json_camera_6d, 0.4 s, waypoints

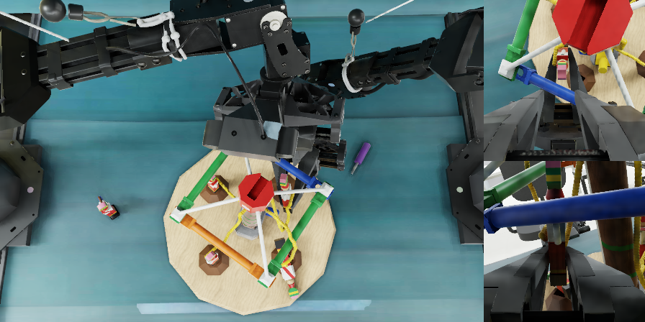R 72 59 657, -22 92 -32, -95 -13 29, 12. L 55 -3 565, 11 69 72, -95 -13 27, 25. Camera 775, 1 -28 -96
{"right": {"position": [0.072, 0.059, 0.657], "rotation": [-0.228, -0.369, -0.901, -0.948, -0.129, 0.292], "gripper": 0.012}, "left": {"position": [0.055, -0.003, 0.565], "rotation": [-0.284, 0.715, -0.639, -0.953, -0.135, 0.273], "gripper": 0.025}}

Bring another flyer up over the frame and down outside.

{"right": {"position": [0.070, 0.055, 0.648], "rotation": [-0.215, -0.374, -0.902, -0.949, -0.140, 0.283], "gripper": 0.000}, "left": {"position": [0.055, -0.003, 0.565], "rotation": [-0.284, 0.715, -0.639, -0.953, -0.135, 0.272], "gripper": 0.024}}
